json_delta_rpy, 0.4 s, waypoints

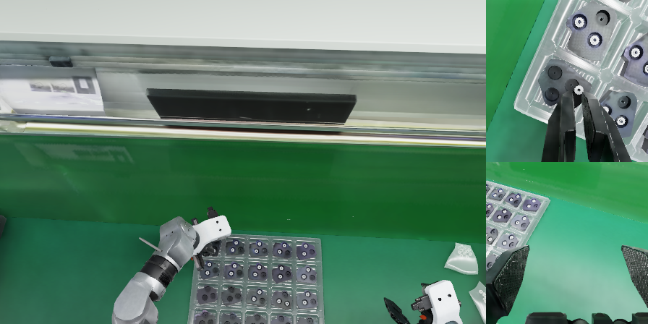R 229 -273 156, 72 35 -60, 38 -92 -8, 82. L 347 129 22, 11 -34 -93, -91 -42 5, 6. Camera 28 36 1013, 50 3 -87, 4 -100 -1

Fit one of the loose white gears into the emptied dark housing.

{"right": {"position": {"x": 0.0, "y": -0.2, "z": 0.1}, "rotation": {"roll": -0.1, "pitch": 0.0, "yaw": 0.0}}, "left": {"position": {"x": 5.4, "y": -0.1, "z": 2.8}, "rotation": {"roll": 0.0, "pitch": -1.6, "yaw": 0.0}, "grip": 0.02}}
